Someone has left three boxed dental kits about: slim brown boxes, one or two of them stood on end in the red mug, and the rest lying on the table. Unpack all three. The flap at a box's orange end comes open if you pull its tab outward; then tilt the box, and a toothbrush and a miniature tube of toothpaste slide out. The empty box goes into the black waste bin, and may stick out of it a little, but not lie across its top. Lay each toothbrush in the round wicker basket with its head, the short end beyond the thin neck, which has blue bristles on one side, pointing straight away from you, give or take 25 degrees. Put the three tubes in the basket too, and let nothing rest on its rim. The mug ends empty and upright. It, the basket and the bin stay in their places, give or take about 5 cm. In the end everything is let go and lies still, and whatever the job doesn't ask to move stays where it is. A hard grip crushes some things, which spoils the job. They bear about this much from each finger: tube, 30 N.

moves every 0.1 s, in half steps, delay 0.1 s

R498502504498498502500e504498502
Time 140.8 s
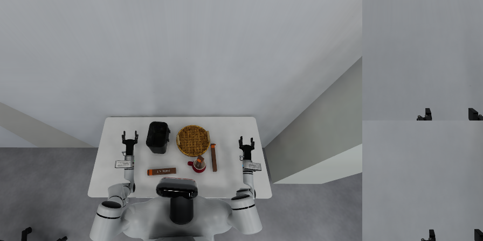C562 R596774364511488599598515491062e567737269 L411758370497473596600507505063e416735270

R495510514495492508500e515492507
R486518529489486515500e533484515
R483522542484480521500e552472522
R480522546480474526500e569460528
R470522549474470528500e587444533
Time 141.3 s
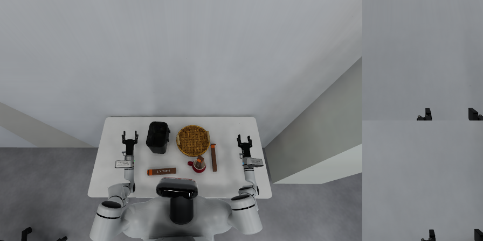C562 R592778370500498600595530501062e571734272 L411758370497473596600507505063e416735270

R468516545470468529500e599428536
R469500539466468527500e591418534
R468492529464470521500e585408533
R461482517461470519500e575402530
R470472507463474513500e562400525
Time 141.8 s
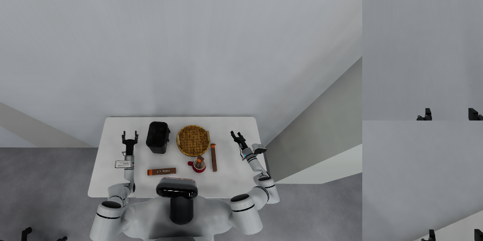C562 R580782379470524592581558511062e590717280 L411758370497473596600507505063e416735270

R473468492464476505500e554396518
R481462486468480499500e545396512
R488460481471484494500e535400507
R496458478475488492500e526406502
R502460478479490490500e520418496
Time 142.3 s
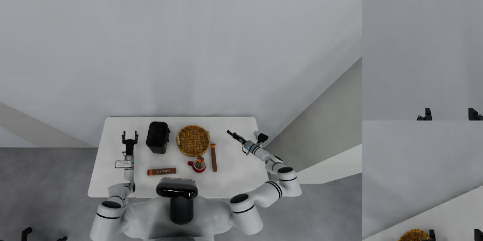C562 R572776374452548574575566505062e601694283 L411758370497473596600507505063e416735270

R507466483485494489500e514432495
R507474487491496491500e508450495
R505484492496498494500e504470498
R506492498e502486498
hold
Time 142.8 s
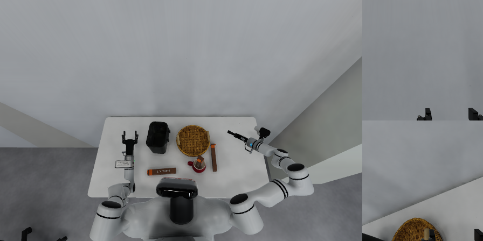C562 R572769371452558566578562502062e604681283 L411758370497473596600507505063e416735270

hold
hold
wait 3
R488498497496502496495
R477498494492504495495
R457490490487510491500
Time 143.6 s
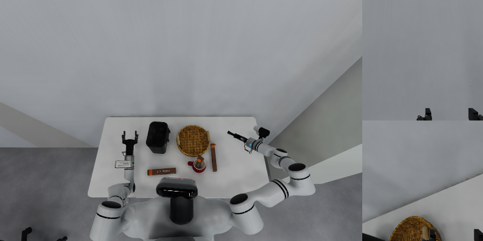C562 R571770370454561565580560500060e604678283 L411758370497473596600507505063e416735270

R447488486483516485500
R434484479479516484500
R442486479478516482500
R457488486487512487500
R454488480487510487500
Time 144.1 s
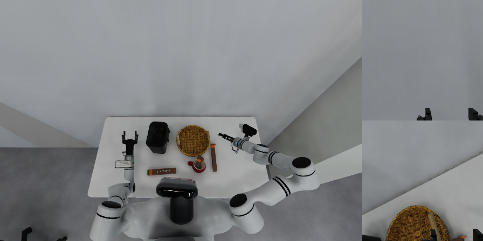C562 R556767365470575558585549480058e601666285 L411758370497473596600507505063e416735270

R453496464481514486500
R443490471485510489500
R447490468485510489500
R446494458483512487500
R438492457485508489500
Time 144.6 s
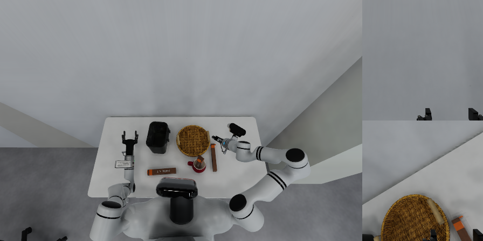C562 R546766357486586549586535463058e595663294 L411758370497473596600507505063e416735270

R442492455485508489500
R445494448483510487500
R441492447483508489500
R443494443483506489500
R449494440483508489500
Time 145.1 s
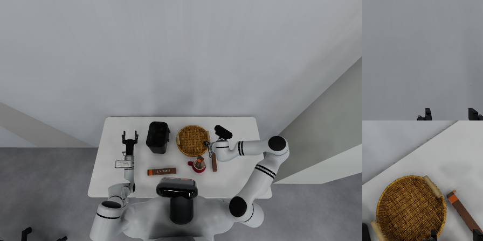C562 R533764344500593537584520450058e580662306 L411758370497473596600507505063e416735270

R449494442485508489500
R467496465491504493500
R471498468492502495500
R477498466491506493500
R471498464492504495500
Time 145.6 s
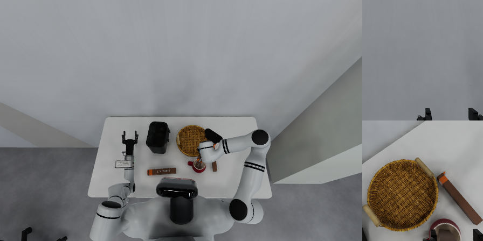C562 R525763334509596527581509442058e566661312 L411758370497473596600507505063e416735270

R478500472494502495500
R482500477494502497500
R484500481494502499500
R489500485
R491500487498502496500
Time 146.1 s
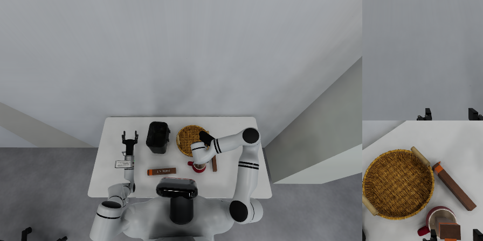C562 R520762328512597522580504440058e558661314 L411758370497473596600507505063e416735270

R491500485496502496500
R489500485
R491500487496502498500
R493500491
R496500494
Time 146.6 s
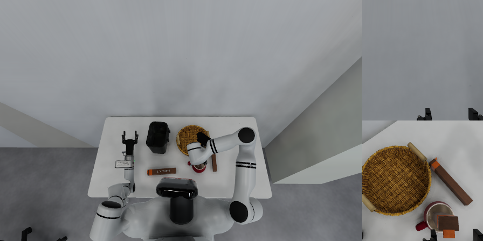C562 R518762325515597520579501438058e554661315 L411758370497473596600507505063e416735270

hold
hold
hold
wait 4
R505506508
R509512513
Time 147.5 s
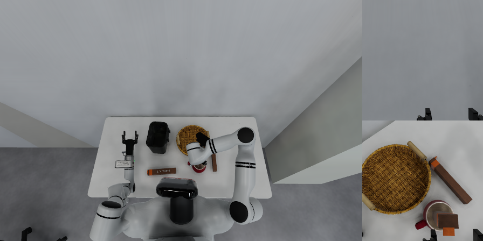C562 R518762325515597519579500438058e554661315 L411758370497473596600507505063e416735270

R520524526
R527534536500502500500
R527542534
R522546526
R513548515
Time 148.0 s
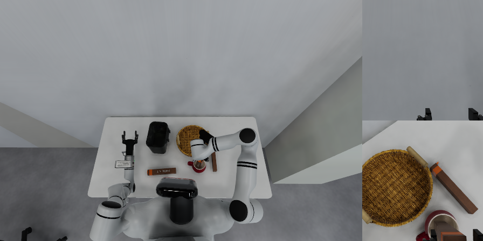C562 R522769332515597519578500438058e558665316 L411758370497473596600507505063e416735270

R511546509
R506534503
R504524502
R502514502500500500492
R504506500500500500492
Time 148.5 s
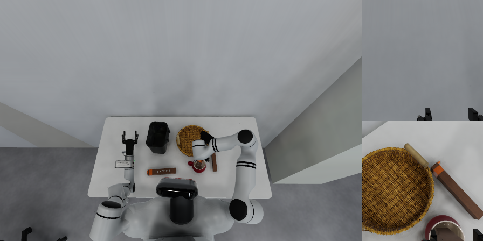C562 R524777334515597519578500437057e558671317 L411758370497473596600507505063e416735270

R502502500500500500484
R502502500500500500484
R502502500500500500484
R504502500500500500484
R504502498500500500484
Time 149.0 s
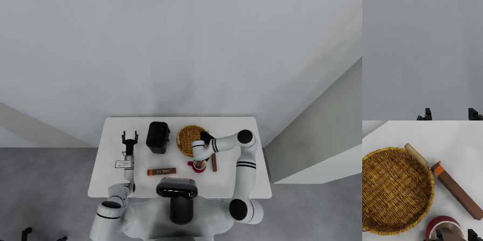C562 R524777334515597519578501437042e558671317 L411758370497473596600507505063e416735270

R502502498500500500492
R502504498500500500484
R504504498500500500492
R502504498498500500492
R504486498498500500492
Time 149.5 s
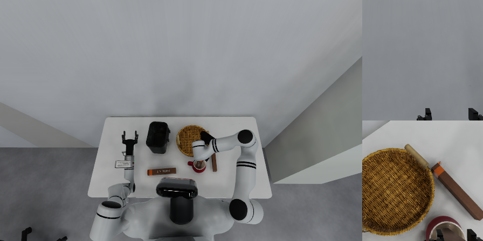C562 R524777334514597520578501437040e558670316 L411758370497473596600507505063e415735270

R504470498
R502444500500500498484 L506498496498504500495
R502430504502500498484 L509496491496506502495
R502428506502500500484 L503496488496506502500
R504428506498502504492 L512494477492514505500
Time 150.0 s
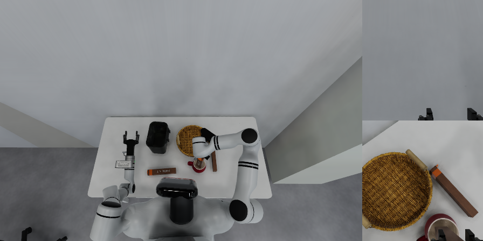C562 R524766333515597518578500437034e560664315 L413757370500474596600508502058e408733267

R502426504497504506492 L530490469487522507500
R502442506498504504492 L516490473489518507500
R496460504493508513490 L517488466487520509500
R490470501486512523490 L536486457483528511500
R490478501482518528490 L538480451483532511500
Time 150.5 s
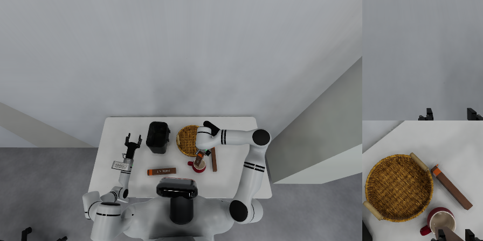C562 R522752333507599513576503435034e566656311 L422755362519484597598512483058e390725260

R488484499478518528490 L536482453481530514500
R486486499478518530490 L540482452481532514500
R486486497478518530490 L540482452481532512500e448422480
R488486497478518530490 L540482454483532513500e456424482
R488486497478518530490 L542484450483532513500
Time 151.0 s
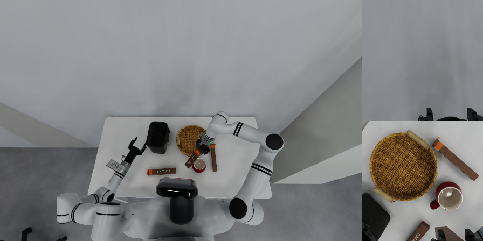C562 R517747333481598495565509424034e577660308 L434750350547503588587515454058e374705256

R488486497478518530490 L542484450481532514500
R486486497478516530490 L544478452483534513500
R486486497478516530490 L544478452483534513500e483418509
R486488495476516530490 L544480454483532515500e489424509
R484488495476516530490 L544482452485532515500
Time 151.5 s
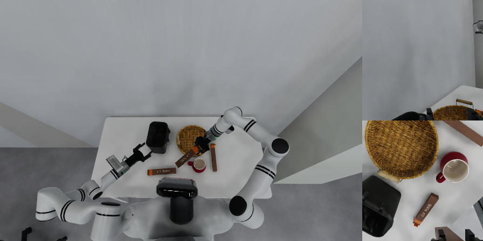C562 R512742333454587483551510415034e583667305 L446745337569522569569512428058e368685259

R483488493476516530490 L544482452483534513500
R483488493478514528490 L542480456485532513500
R486490495482512526490 L537480463489528513500e507446517
R488492497486510519490 L526486472493522509500e504470504
R492496497487508515490 L520494476495518508500
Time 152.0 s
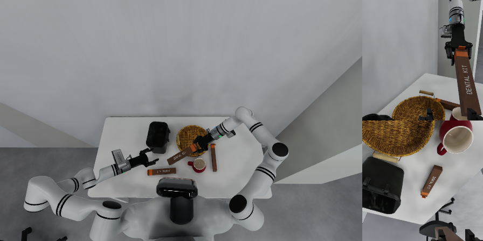C562 R508739332432569476538506408034e587676304 L457741326581537545547505412058e369669265

R492494497491506513490 L518494478495516506500
R494496497491506511490 L519490482496514504500
R496496498493504511490 L515492487496510504500e502492500
R498498498495504508490 L513494487496508504500e499496494
R498498498497502506490 L505500490498506504500
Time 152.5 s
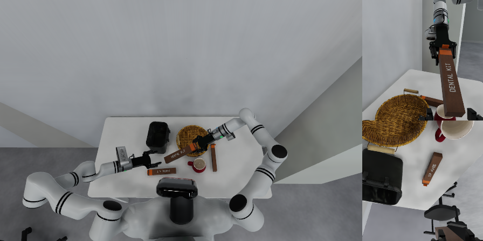C562 R506737332424560475533502406034e587681304 L461739321584542533536502407058e370664267

R498498498496502504490 L505500492498506502500
R496498500497504506490 L509496491498506502500
R496498500495504506490 L509496491498508502500
R498500500496502504490 L507496491498506502500
L502498496e497504492
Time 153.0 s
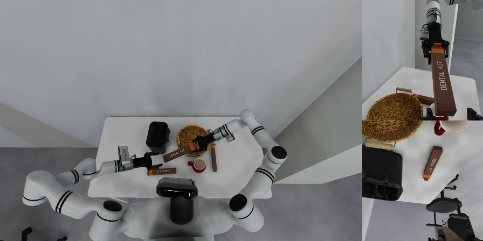C562 R505736332421555475530500405034e588683303 L463739319585545528531500405058e371663268

Le495508490
L498504498
hold
hold
hold
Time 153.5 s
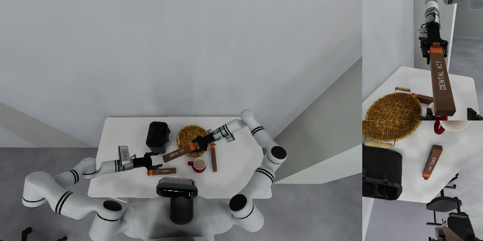C562 R505736332420555475531500405034e587683303 L463738318585545527530500405058e370664267

hold
R494508504502498496490 L502506504500498496500
R489516511503496492490 L502514506501498494500
R480526520505492486490 L503528510503494490500
R476530522507490483490 L505532512505494486500
R475526516507490485490 L505530510501494486500
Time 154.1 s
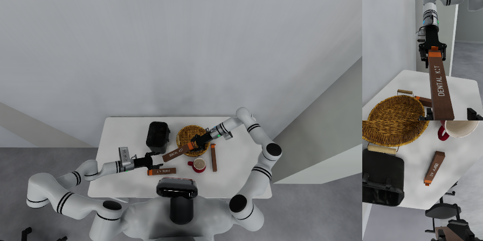C562 R503740335425561474533501406034e583683307 L464742320586540530532502405058e369670267

R483518509505494490490 L507524509503494488500
R491512507503496492490 L507522507503496488500e499560486
R495510506501498494490 L504520506501496490500
R496508504 L502518504501496492500
R496508502502498496490 L502514504501498494500
